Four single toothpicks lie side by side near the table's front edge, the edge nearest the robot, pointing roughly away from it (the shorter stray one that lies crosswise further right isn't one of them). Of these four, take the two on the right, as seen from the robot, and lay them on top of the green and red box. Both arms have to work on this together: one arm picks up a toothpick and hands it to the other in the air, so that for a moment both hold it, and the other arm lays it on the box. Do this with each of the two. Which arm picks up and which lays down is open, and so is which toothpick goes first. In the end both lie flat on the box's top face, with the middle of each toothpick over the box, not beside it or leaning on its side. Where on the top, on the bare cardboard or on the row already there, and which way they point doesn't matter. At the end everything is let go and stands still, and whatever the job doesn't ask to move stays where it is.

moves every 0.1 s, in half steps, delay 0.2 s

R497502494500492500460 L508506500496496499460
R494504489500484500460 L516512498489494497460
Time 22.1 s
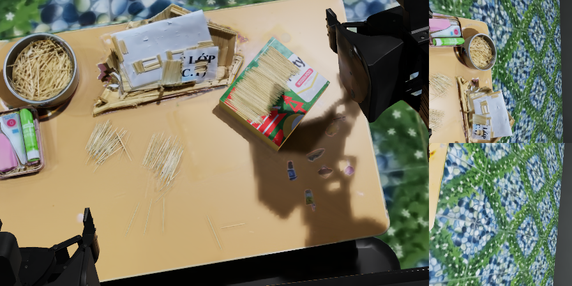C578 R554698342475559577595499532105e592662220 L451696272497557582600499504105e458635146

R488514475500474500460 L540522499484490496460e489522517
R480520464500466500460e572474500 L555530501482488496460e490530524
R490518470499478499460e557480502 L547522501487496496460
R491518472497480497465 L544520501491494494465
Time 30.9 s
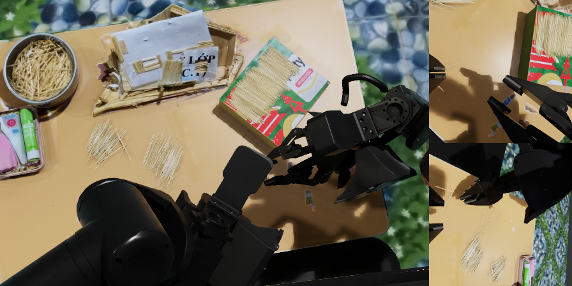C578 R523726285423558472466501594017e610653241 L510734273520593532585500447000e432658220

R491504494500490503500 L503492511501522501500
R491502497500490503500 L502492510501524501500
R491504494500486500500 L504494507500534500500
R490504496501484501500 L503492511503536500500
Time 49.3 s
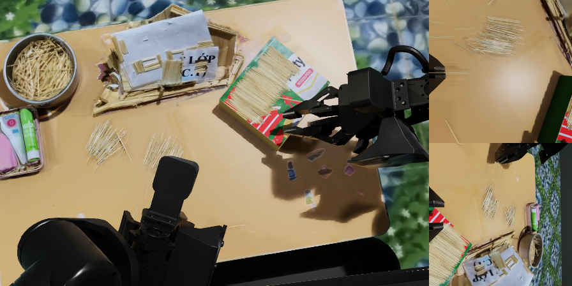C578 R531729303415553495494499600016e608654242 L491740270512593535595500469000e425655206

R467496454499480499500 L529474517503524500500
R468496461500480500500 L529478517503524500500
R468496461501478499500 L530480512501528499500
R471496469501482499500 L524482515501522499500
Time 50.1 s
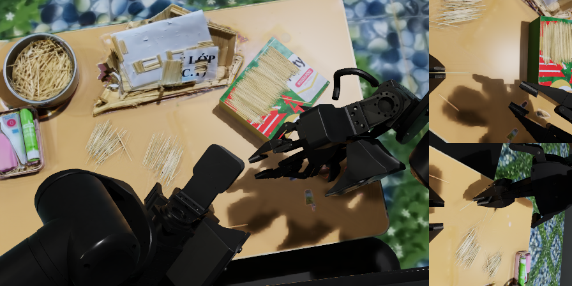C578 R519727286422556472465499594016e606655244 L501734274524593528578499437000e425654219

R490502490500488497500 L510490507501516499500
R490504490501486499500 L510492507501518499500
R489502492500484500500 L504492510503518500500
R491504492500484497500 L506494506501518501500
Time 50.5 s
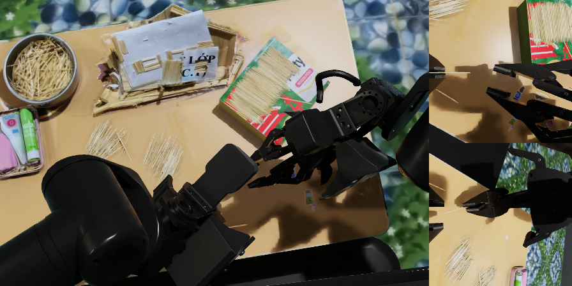C578 R517728283426556464456500590016e603655246 L504732274528593525569499428000e425653224

R493502499501492499500 L503494506501512501500
R494502497500492500500 L503494506503512500500
R496504496500486500500 L506494506503516500500
R496502499501490499500 L503496506501510501500
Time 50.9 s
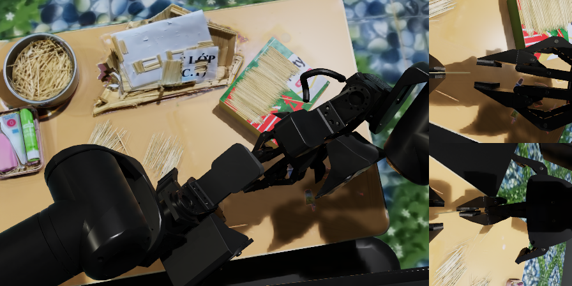C578 R515728282430557458449500586016e600655249 L505732275530593522561499421000e424651228

L500496506
L500498503
L501498504
L501498504
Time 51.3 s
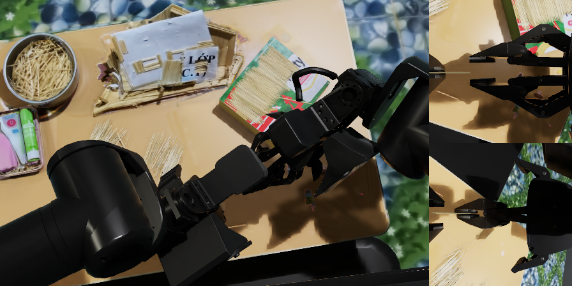C578 R514728281432557454444500583016e598655251 L505731275531593521556500417000e423650231

L501496504
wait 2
R493506493
R484512487
R480514486
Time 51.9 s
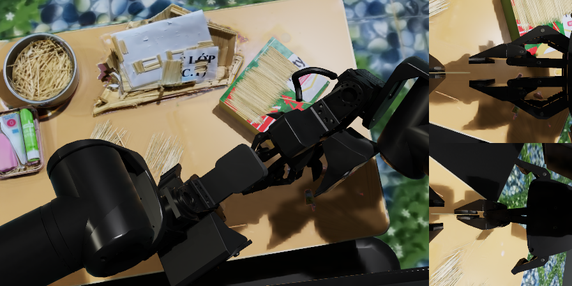C578 R514729281432558454444500583016e597655251 L505731275531593521556500417000e423650231

R483512486
R490508490
R493504493
R496504496499502501483
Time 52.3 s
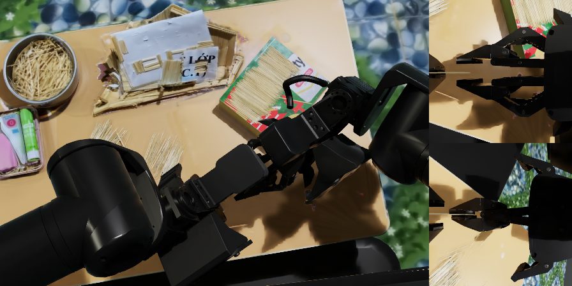C578 R512731279432558454444500583016e596656251 L505731275531593521556500417000e423650231

R497502497499502501483
R499502499499500501492
hold
hold
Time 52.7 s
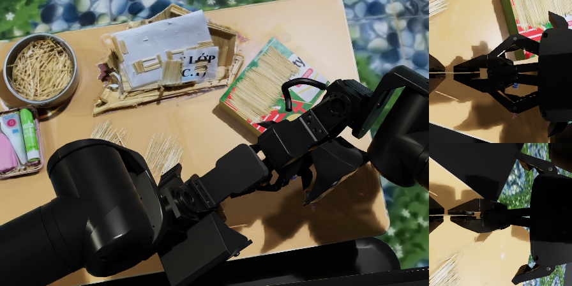C578 R511732279432558454444500583000e595656251 L505731275531593521556500417000e423650231

hold
hold
hold
L500500500500500500517
L500500500500500500517
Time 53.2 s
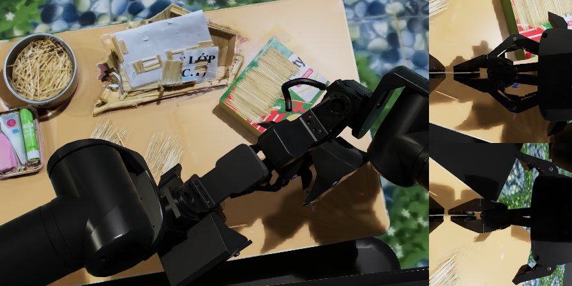C578 R511732279432557454444500583000e595656251 L505731275531593521556500417000e423650231

L500500500500500500513
hold
hold
hold
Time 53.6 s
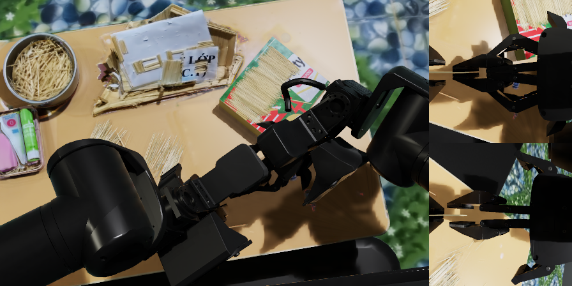C578 R511732279432557454444500583000e595656250 L505731275531593521556500417016e423650231

hold
R511498511500512500500 L497494497
R522496521500522500500 L494488494
R540498536500526497500 L484482490500500500529
R549498547501528499500 L479478485500500500529
R549498553500528500500 L479478485500500500519
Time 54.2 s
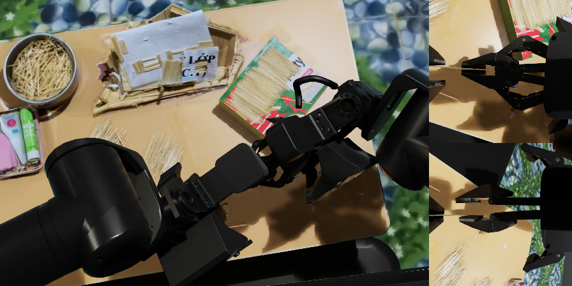C578 R513731282428557461453500588000e598656249 L505729275531592521556500417021e422649231

R549502553499526499500 L480480483499500501505
R549504556500526500500 L477480483
R552508559501526499500 L477478483
R534508536500518497500 L483488489
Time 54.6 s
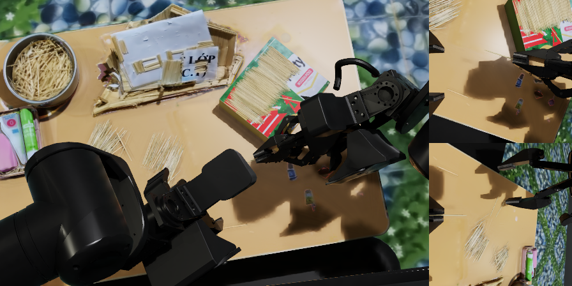C578 R522730293421557476470500596000e603655246 L501724273531593521556500417044e418647228

R529508534499518499500 L484490487
R529510536500522500500 L483488486
R533512538500524500500 L483488486
R526510525499516499500 L487492490
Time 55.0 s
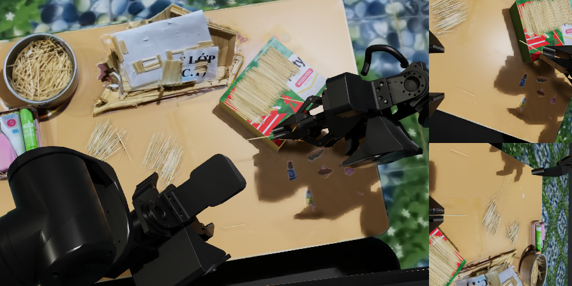C578 R529731302419557488485500599000e605654246 L498721270531593521556500417044e415645227

R520514520499516499500 L487494490e483484500
R517514520500520500500 L487494490e484484502
R514514511500518500500 L489496495
R510512507500514500500 L493498493
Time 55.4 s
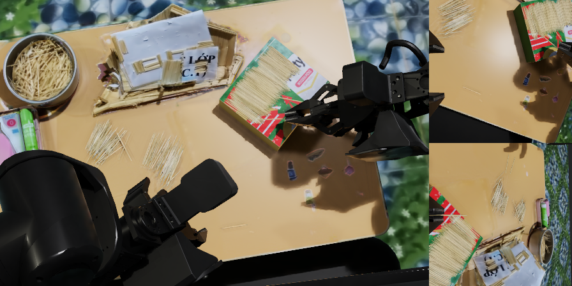C578 R533733308418557499498500600000e606654245 L495719269531593521556500417044e412643226

R506508508500512500500 L494498494
R504506507499508499500 L494498494
R504508504500512500500 L493498496
R503510506500520500500 L491498494
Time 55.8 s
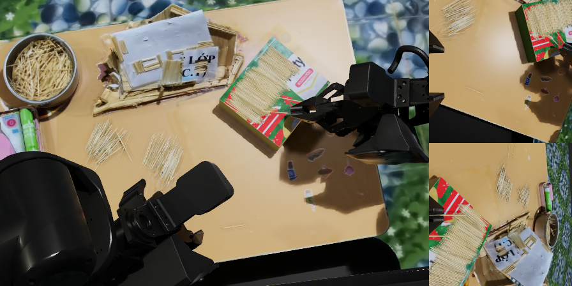C578 R536736310418557506508500600000e606655243 L494718268531593521556500417044e411642225

R501512499497516500500 L493498496
R499506496499506501500 L496500496
L497502497
L496502496
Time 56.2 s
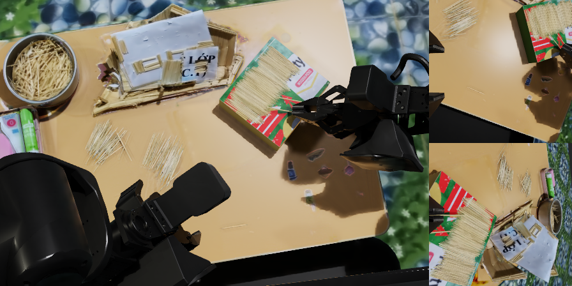C578 R536737311419557514518501598000e606655240 L494717268531593521556500417044e410641225

L496502496
L496502496
hold
hold
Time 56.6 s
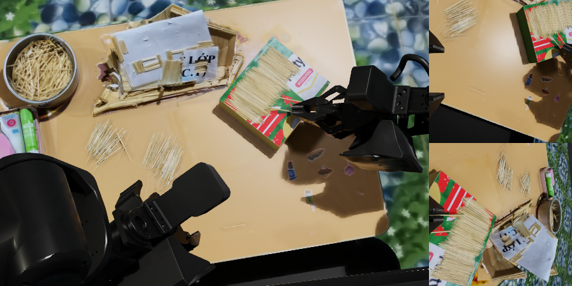C578 R536737311419557515518500598000e606655240 L493717268531593521556500417044e410641225

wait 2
R500500500500500500514
R500500500500500500509
R500500500500500500506
hold
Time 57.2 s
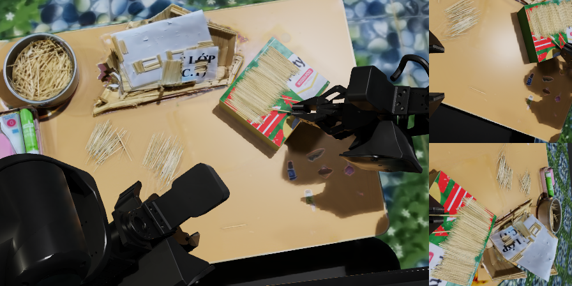C578 R536737311419557515518500598006e606655240 L493717267531593521556500417044e410641225

hold
hold
R501492499
R503484500
R516468498
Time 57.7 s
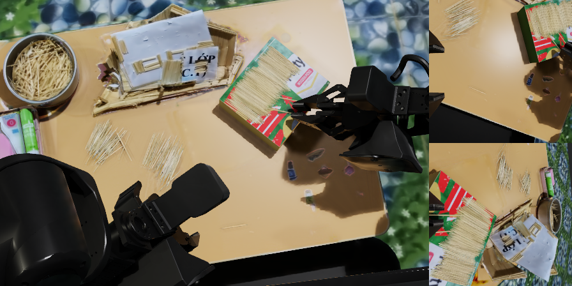C578 R536737311419557515518501598008e606655239 L493717267531593521556500417044e410641225

R525456497
R532448492501500499537
R534446491501500499537
R524458493501498499525
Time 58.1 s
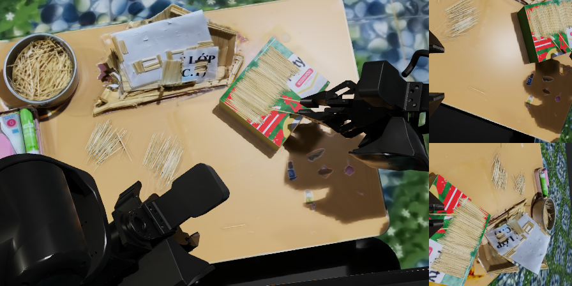C578 R539730310419557515519501598014e612653237 L493717267531593521556500417044e410641225

R513470496500498500507
R504484496
R503494497
hold
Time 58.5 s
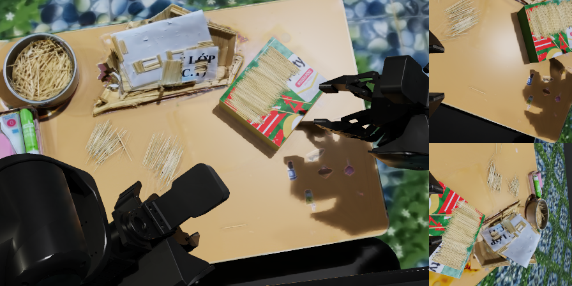C578 R543723310419557515519500598044e618649234 L493717267531593521556500417044e410641225

hold
hold
hold
hold
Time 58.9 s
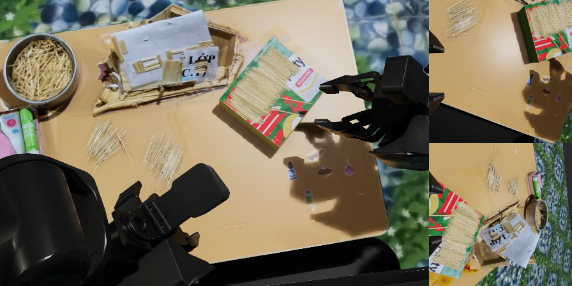C578 R543722309419557515519500598044e618649233 L493717267531593521556500417044e410641225

hold
hold
hold
hold
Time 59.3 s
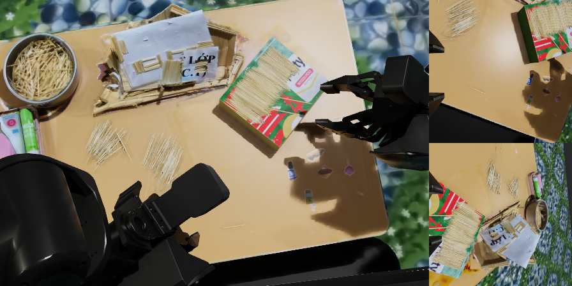C578 R543722309419557515518500598044e619649233 L493717267531593521556500417044e410641225

hold
hold
hold
hold
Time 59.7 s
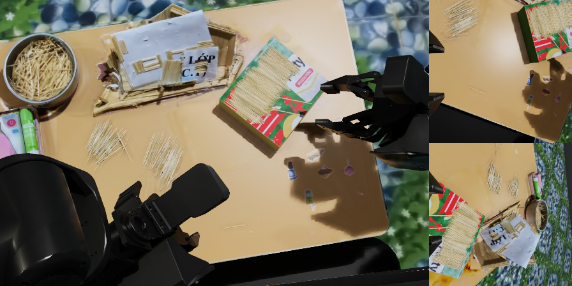C578 R543722309419557515518500598044e619649233 L493717267531593521556500417044e410641225

done
